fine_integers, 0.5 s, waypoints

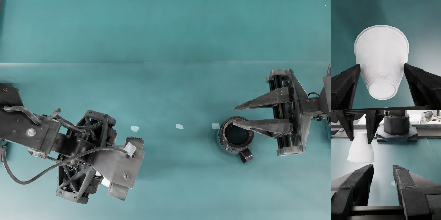R -22 -131 181, -7 100 1, 100 7 0, 20. L -104 118 121, -7 -25 -97, -96 28 0, 48. Camera -178 -5 802, 26 2 -97, 1 -100 -1
-2159,-13053,18098,-11507,-12389,-11613,1973,-10385,11770,12111,17513,-23437,2336,4789

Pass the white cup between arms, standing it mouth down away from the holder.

-2183,-13060,18055,-11509,-12395,-11609,2018,-11644,13203,7007,18049,-25396,242,4628
